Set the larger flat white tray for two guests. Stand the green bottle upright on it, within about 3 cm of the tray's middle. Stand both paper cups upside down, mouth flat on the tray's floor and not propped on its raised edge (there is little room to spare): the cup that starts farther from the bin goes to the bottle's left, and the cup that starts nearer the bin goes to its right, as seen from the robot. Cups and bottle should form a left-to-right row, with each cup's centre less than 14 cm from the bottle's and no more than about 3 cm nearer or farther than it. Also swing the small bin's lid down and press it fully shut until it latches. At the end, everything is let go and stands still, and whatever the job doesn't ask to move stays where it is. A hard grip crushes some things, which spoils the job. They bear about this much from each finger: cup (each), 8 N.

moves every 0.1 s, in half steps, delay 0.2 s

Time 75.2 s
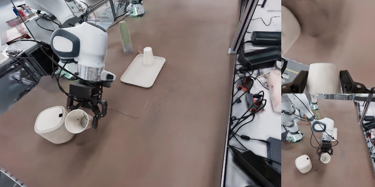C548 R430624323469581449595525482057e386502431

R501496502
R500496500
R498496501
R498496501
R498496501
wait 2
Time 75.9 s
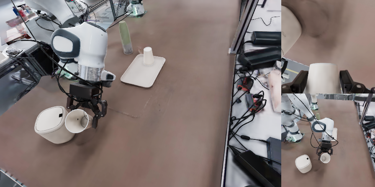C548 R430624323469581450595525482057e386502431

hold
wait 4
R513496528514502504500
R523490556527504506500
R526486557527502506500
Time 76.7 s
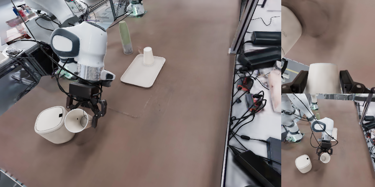C548 R430624324469581450595525482057e386501431

R535482560529502506500
R534488565531502507500
R533494559531502507500
R536496562531502507500
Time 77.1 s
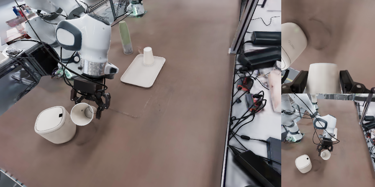C548 R433623334466587464594531485057e386501433

R539498567533502507500
R539502559531502505500
R544504562533504505500
R546506563535504506500
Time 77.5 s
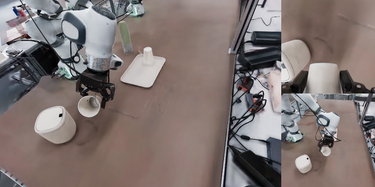C548 R436621347463591481593536490057e387501434

R544510556533504505500
R549512556535502504500
R550514562537504503500
R546514555535504504500
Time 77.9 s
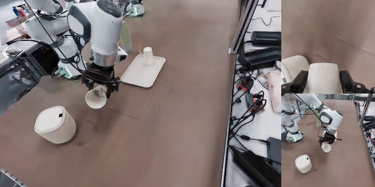C548 R440620359462592498592538496057e388501434

R547512557535504504500
R548512563537504503500
R546512555534504502500
R547512559536504502500
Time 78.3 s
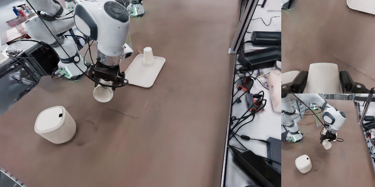C548 R445620371461591516592539502057e391503431

R546512561538504501500
R544512554534504502500
R545514557534506502500
R546514561536506502500
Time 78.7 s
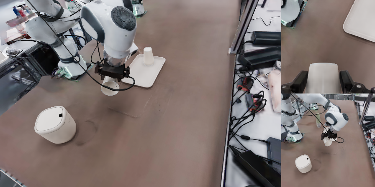C548 R450619384462586533592538509057e394506428

R542514556534506500500
R543514558535506500500
R542512562537508499500
R537512553535508498500
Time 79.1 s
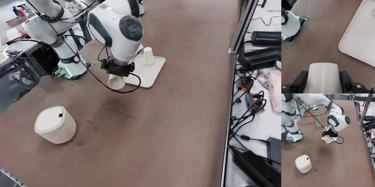C548 R455619396463579549593535514057e397509425

R538512557537508497500
R540512561539508497500
R538512555535508498500
R539514559535508500500
